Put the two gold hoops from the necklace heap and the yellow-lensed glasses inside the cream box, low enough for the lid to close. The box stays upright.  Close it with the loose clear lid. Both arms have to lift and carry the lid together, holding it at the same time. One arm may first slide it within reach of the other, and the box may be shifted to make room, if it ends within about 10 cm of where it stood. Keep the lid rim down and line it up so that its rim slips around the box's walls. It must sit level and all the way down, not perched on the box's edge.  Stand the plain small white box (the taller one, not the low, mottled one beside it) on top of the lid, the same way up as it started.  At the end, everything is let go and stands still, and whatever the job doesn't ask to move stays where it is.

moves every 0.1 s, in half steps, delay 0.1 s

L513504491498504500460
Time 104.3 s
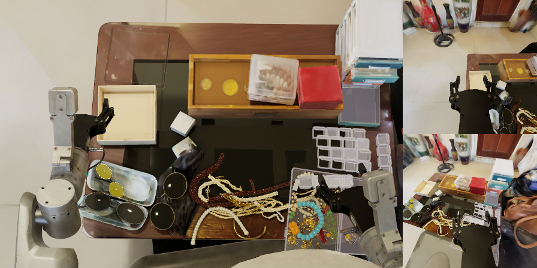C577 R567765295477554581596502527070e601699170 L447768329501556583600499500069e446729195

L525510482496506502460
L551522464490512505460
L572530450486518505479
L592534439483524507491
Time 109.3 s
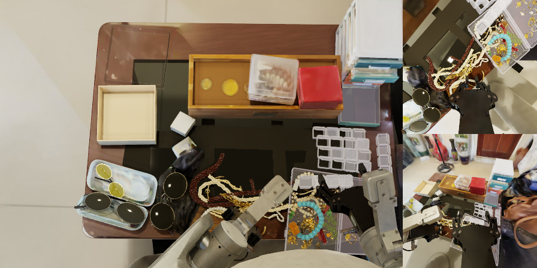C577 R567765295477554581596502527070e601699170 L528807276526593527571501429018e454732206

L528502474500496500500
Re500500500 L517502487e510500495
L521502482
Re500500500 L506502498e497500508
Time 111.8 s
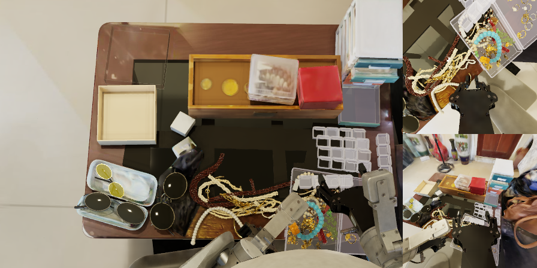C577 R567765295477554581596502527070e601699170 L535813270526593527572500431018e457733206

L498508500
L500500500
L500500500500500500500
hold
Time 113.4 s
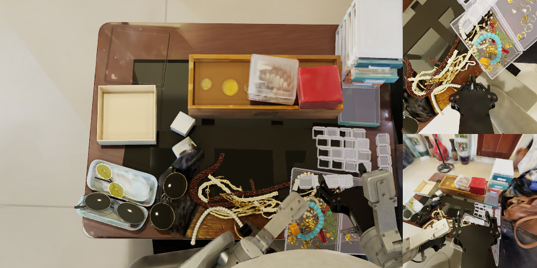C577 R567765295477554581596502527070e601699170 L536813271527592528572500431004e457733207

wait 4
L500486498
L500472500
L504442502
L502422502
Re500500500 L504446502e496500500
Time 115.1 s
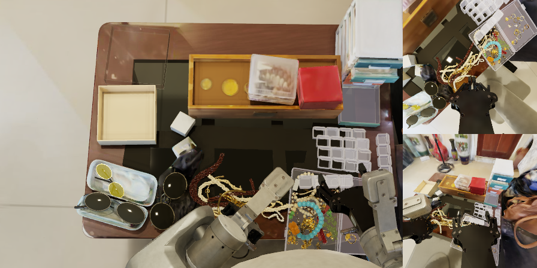C577 R567765295477554581596502527070e601699170 L524793280528592526571498430004e444730216

L403496596e420452580
L397496600504498506496
L401494596
L407494591
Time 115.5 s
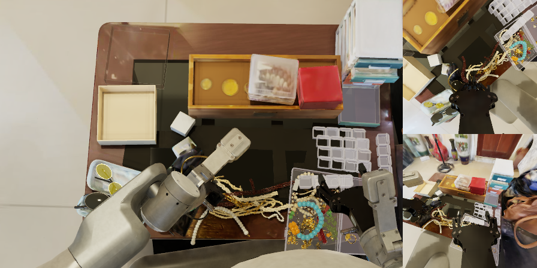C577 R567765295477554581596502527070e601699170 L506793297527592527572499431004e429721229

L405496592e448438558
L403496594e456436558
L399494596
L407496590
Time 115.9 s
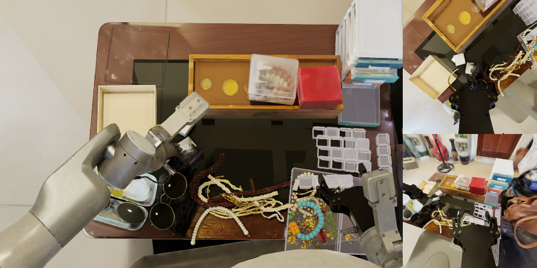C577 R567765295477554581596502527070e601699170 L488793314527592527572499431004e420710240

L416500581
L433510565
L448518552
L472518532
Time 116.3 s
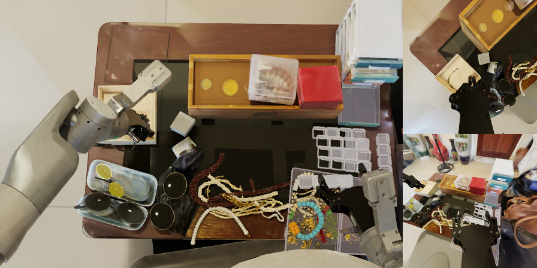C577 R567765295477554581596502527070e601699170 L472795328526592528573500431004e418704246

L486514521
L499506510
L504500504
L508498501
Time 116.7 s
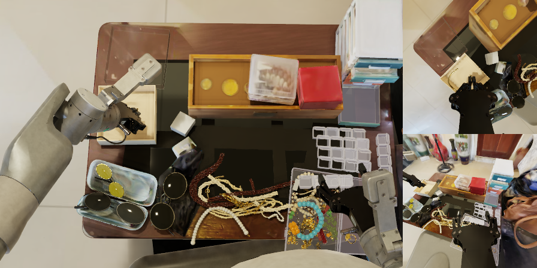C577 R567765295477554581596502527070e601699170 L468797332526593528573500431004e420703249

L508498501
L508498501
L508498501
L504500502
hold
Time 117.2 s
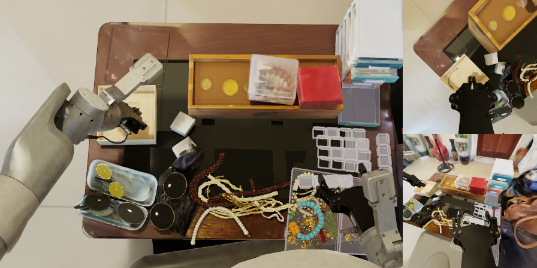C577 R567765295477554581596502527070e601699170 L468797332526592528573500431004e420703249

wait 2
L500518500
L500534500
L500554496
L500566496
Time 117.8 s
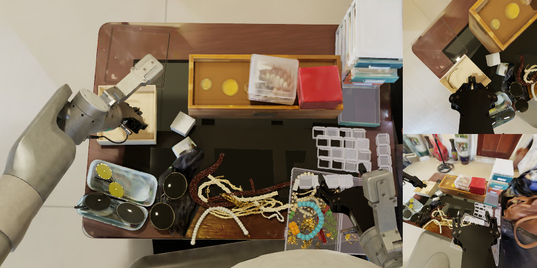C577 R567765295477554581596502527070e601699170 L468801333526592529572501431004e422705250

L502554494
L502538494
L502520498500500500514
L500508496500500500513
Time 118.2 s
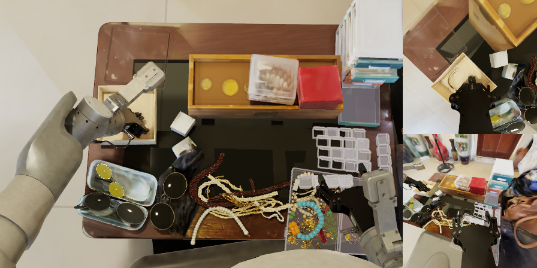C577 R567765295477554581596502527070e601699170 L468810332526592528572501431005e426708251

L500502498500500498510
hold
L498502498
hold
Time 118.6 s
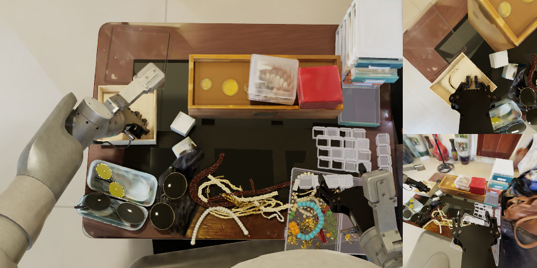C577 R567765295477554581596502527070e601699170 L469811332527592529572500431015e427708251

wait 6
L498486500
L500470500
L504446498498502504500
L508428495498506504500
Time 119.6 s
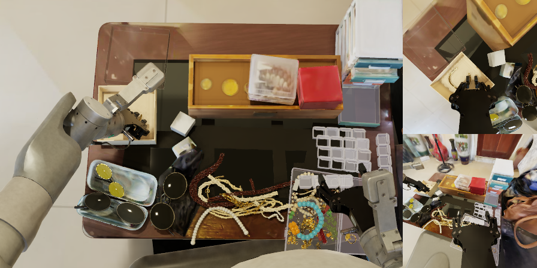C577 R567765295477554581596502527070e601699170 L469807331526593527572500431015e425707250

L519430490496510506500
L523444484495512508500
L552466466493514511500
L564484451493516513500
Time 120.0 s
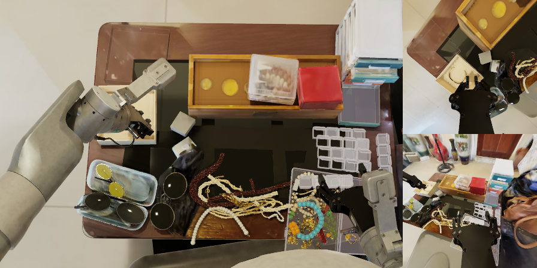C577 R567765295477554581596502527070e601699170 L473796328523595522568501427015e421703251

L589496435491520513500
L599500426489520513500
L604510424489522513500
L602520424489522515500
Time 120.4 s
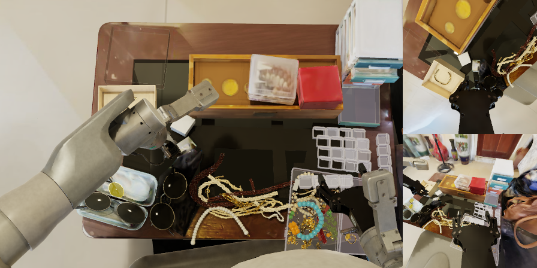C577 R567765295477554581596502527070e601699170 L488795315515598513558502419015e427705254

L591534433489520515500
L582544439489518513500
L557544455491514511500
L544536469495514508500
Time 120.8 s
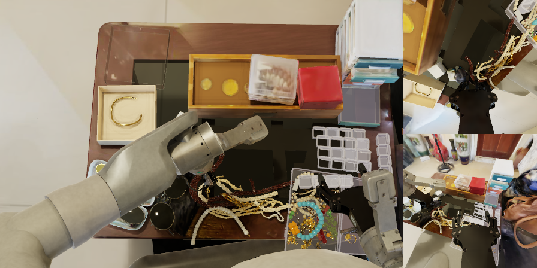C577 R567765295477554581596502527070e601699170 L505802302507600504548500412015e439709258

L529526482496508506500
L521518486498506504500
L510508493
L504504498e505494508
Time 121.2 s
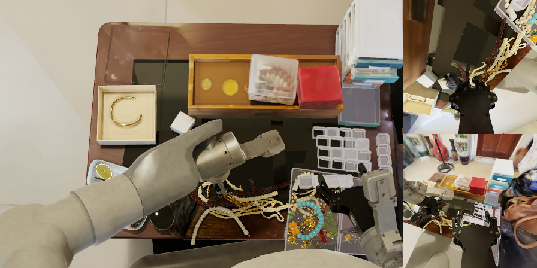C577 R567765295477554581596502527070e601699170 L510807298503600502543500410015e447710260

Le501492508
L500498504
hold
hold
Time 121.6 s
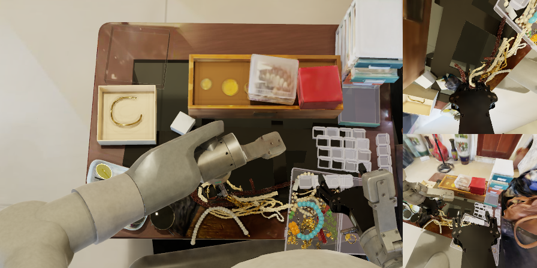C577 R567765295477554581596502527070e601699170 L510807298502600502543500410015e447709261

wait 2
L500504504
L499510508
L497510508
L497510508500502500500
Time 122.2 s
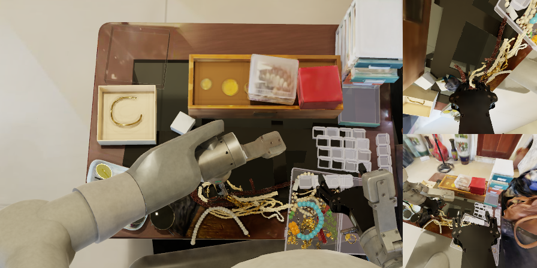C577 R567765295477554581596502527070e601699170 L510808298503600501542500409015e448709262

L499512508e507482517
L497510508e508482519
L495510510
L498512506
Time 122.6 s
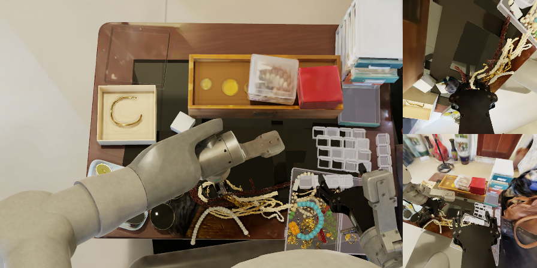C577 R567765295477554581596502527070e601699170 L510810299503600501542500409015e449707264

L500512502
L500510500
L500510500
L500510500e507490510
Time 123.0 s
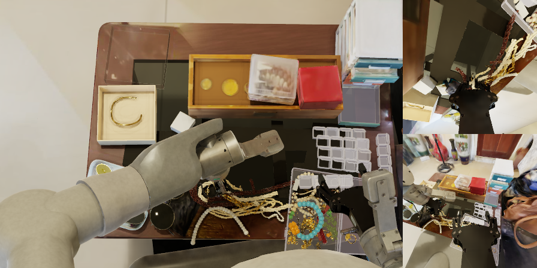C577 R567765295477554581596502527070e601699170 L510812300503600501542500409015e450707264

L500508500e505488512
L496506504
L496506502
L500500500
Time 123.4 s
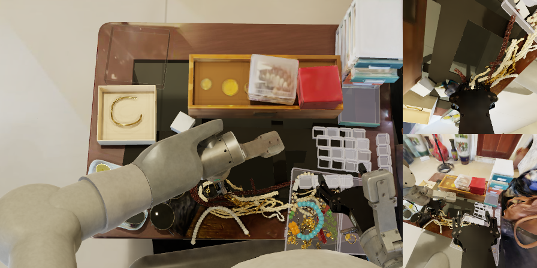C577 R567765295477554581596502527070e601699170 L510813300503600501542500409015e451706266

L500500500
hold
hold
hold
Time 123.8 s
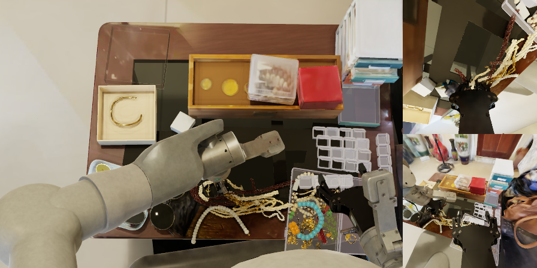C577 R567765295477554581596502527070e601699170 L511813300503600502542500409015e451706266

L500504500
L500504500
L498504498
L498504498500500500484
L498504498500500500484e500492506
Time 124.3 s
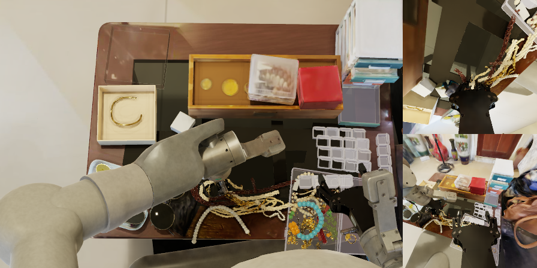C577 R567765295477554581596502527070e601699170 L511813300503600501542500409012e452705266

L498502498500500500492e500492506
L496502502500502500495
L498502502500500500495
L498502502500500500495
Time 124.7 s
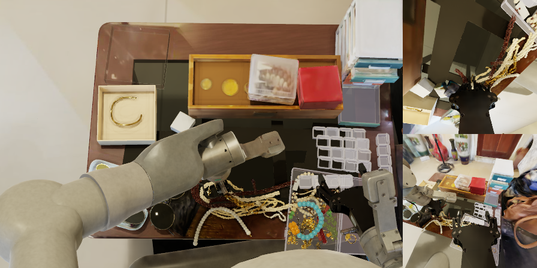C577 R567765295477554581596502527070e601699170 L511813300503600501542499409006e452705267

hold
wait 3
L497492508
L495482516
L496462522502498500495
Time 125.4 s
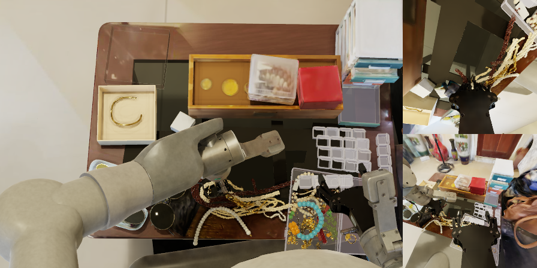C577 R567765295477554581596502527070e601699170 L511813300503600501541499409006e451704267

L496446522504494500495
L496424520504490500495
L495410516504488500495e458472507
L484422523506488498495e456468507
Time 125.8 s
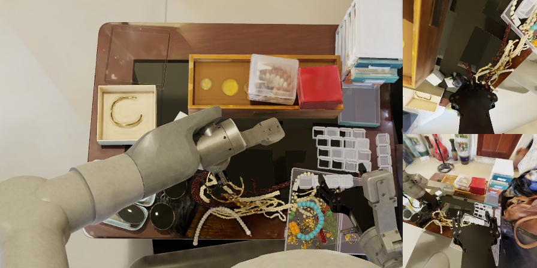C577 R567765295477554581596502527070e601699170 L510801303503600502546501411006e447701268

L466440533508488497495
L435468547506486500495
L418486557504486500495e456454507
L397494570506484502495e455444510
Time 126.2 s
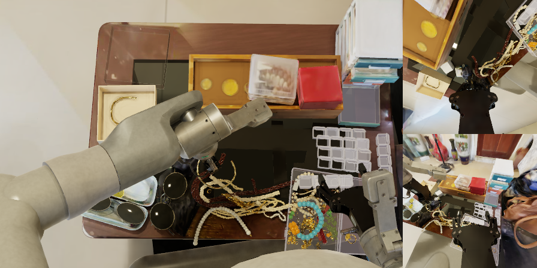C577 R567765295477554581596502527070e601699170 L502792309504600505553502416006e438695268

L386494579508482501495
L384496579508482501495
L384496577508482501495
L391498573508482499495
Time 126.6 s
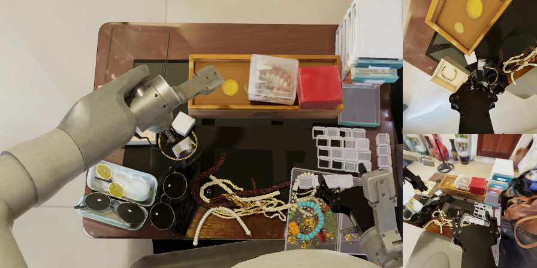C577 R567765295477554581596502527070e601699170 L481792324504599510563505422006e431687269

L395500568508484499495
L416512555506486502495
L433518543504488502495
L462520527502492500495
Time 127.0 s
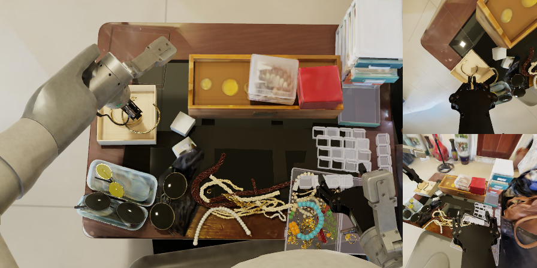C577 R567765295477554581596502527070e601699170 L463793336503599515571509430006e428685269

L475516516
L492510507
L498504504
hold
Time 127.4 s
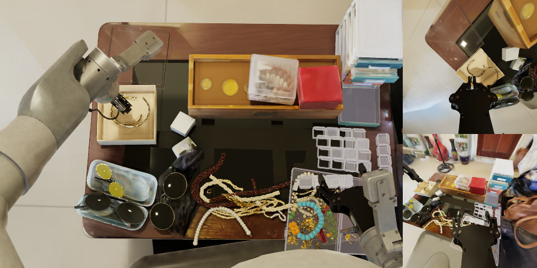C577 R567765295477554581596502527070e601699170 L458795339502599515573509432006e430686269

hold
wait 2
L500510500
L498522500
L496538498
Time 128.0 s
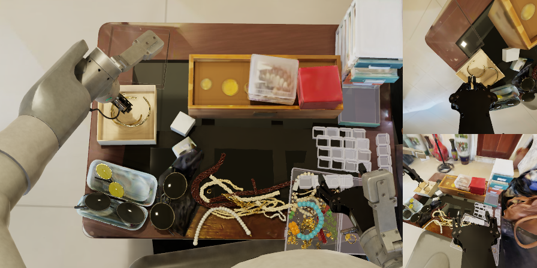C577 R567765295477554581596502527070e601699170 L458797339502599516573509432006e431687269

L498550498502502500495
L500552496
L500550494
L500534498
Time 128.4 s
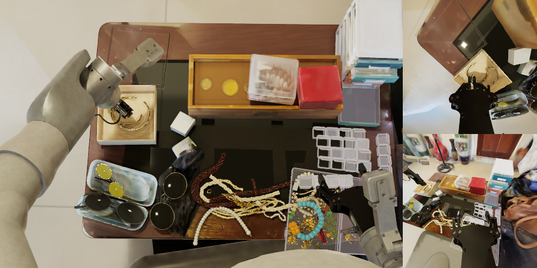C577 R567765295477554581596502527070e601699170 L458806339503599517572510431006e436692269

L502524498
L502512498500500500514
L500504498498500500511
L500500500500500500508
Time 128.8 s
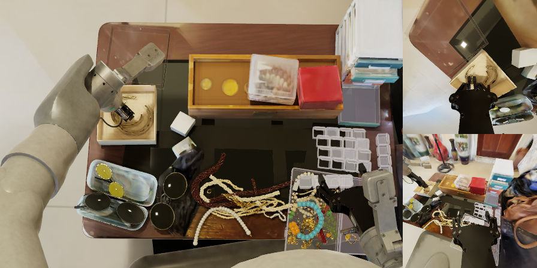C577 R567765295477554581596502527070e601699170 L458810339503599516572509431011e439695269

hold
hold
hold
hold
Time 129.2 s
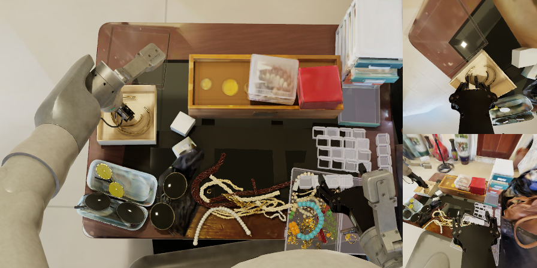C577 R567765295477554581596502527070e601699170 L458810339502599516572510431015e439694269

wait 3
L500482500
L500464498
L496442494500482502500
L495432488500464502500
L498442476502454500524
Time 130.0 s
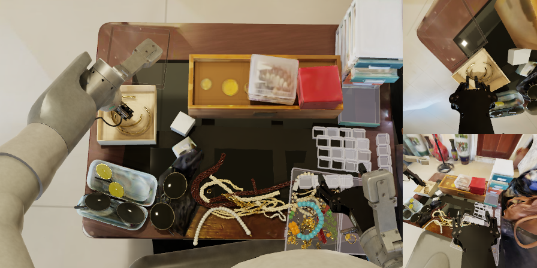C577 R567765295477554581596502527070e601699170 L458802338500599516578511438015e433692268

L497456466502446500524
L497482440498444500517
L500494428500446498500
L498506418500446498500
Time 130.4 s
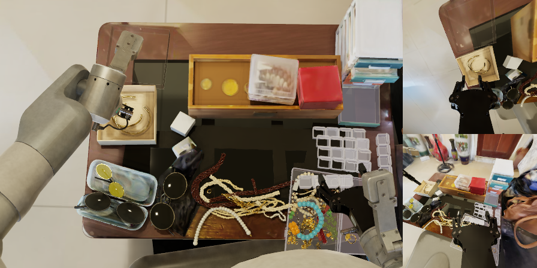C577 R567765295477554581596502527070e601699170 L456793331492598517595513473039e424697259

L496510418500444500500
L496514420498444500500
L498516422498444500500e485518463
L494520426500444502500e487514467
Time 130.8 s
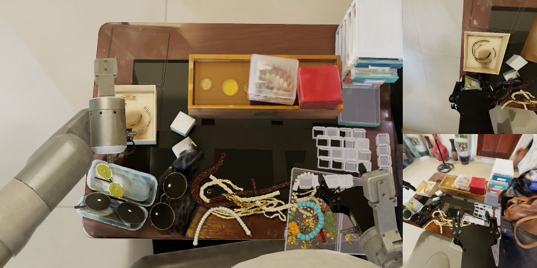C577 R567765295477554581596502527070e601699170 L455795315485598513598513514039e420705248

L495522430500446502500
L497526434500452500500
L497524442500456500500
L499520458498468500500
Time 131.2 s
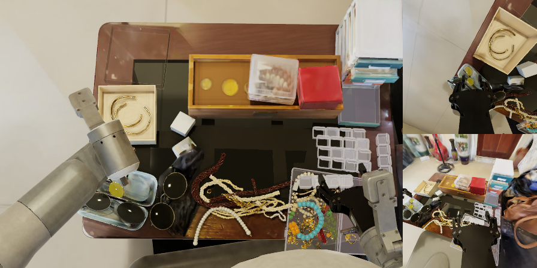C577 R567765295477554581596502527070e601699170 L454798303480598507585513550039e418707242

L500514472498482500500e494492504
L501506488500492500500e493486511
L496500500
hold
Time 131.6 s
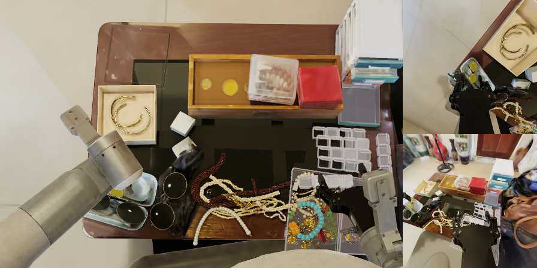C577 R567765295477554581596502527070e601699170 L454801298480598504579514560039e418708241

hold
hold
L504516500
L506530500
L508538495
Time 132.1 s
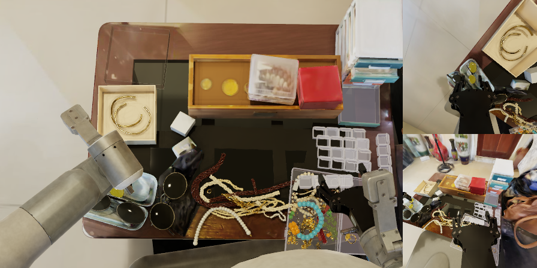C577 R567765295477554581596502527070e601699170 L454802298480598505579514560039e418708241

L506540496
L504534496e511500515
L502530496e507496517
L498514502500500502476
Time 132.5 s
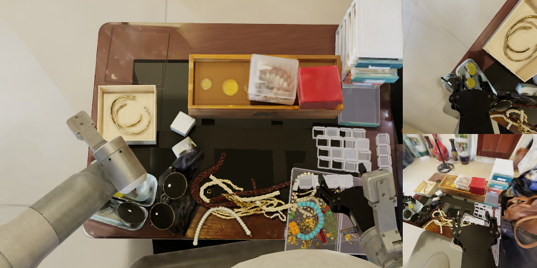C577 R567765295477554581596502527070e601699170 L455810297480598504579514560039e421709242

L500504502500500500476
L502500500500500500484
L500500500500500500490
L500500500500500500490
